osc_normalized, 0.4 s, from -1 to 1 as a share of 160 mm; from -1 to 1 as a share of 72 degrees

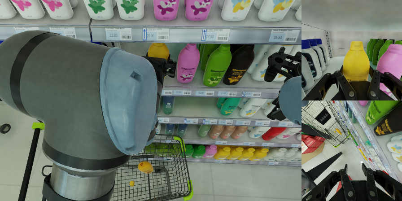R 420 -344 140, 0 1 -100, 85 -53 -1, 53. L 648 10 126, 97 -13 -19, -13 -99 1, 79. Camera 132 4 656, 51 4 -86, 5 -100 -2

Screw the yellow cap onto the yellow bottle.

[0.000, 0.000, 0.000, 0.000, 0.000, 0.000, -0.21, 0.000, 0.002, -0.022, 0.000, 0.000, 0.000, -1.00]
